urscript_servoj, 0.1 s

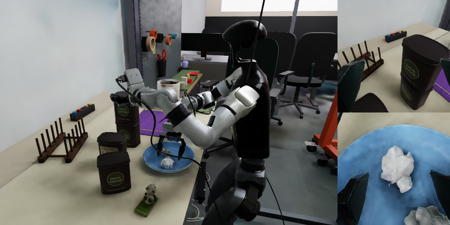R joints -64 -4 57 14 34 49 21, 235 174 35, 2 75 -66, 100 -3 -1, 72. L joints -46 56 13 -3 -47 54 -32, 396 186 258, 81 -56 -19, -57 -82 2, 85. Camera -10 859 506, 31 -87 -38, -94 -34 0
servoj([-1.1251, -0.0670, 1.0030, 0.2445, 0.5900, 0.8521, 0.3664]) # right
rq_move(41) # right
servoj([-0.8110, 0.9819, 0.2356, -0.0514, -0.8259, 0.9451, -0.5552]) # left
rq_move(2) # left

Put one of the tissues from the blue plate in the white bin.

servoj([-1.1269, -0.0275, 1.0225, 0.3234, 0.5683, 0.8025, 0.3763]) # right
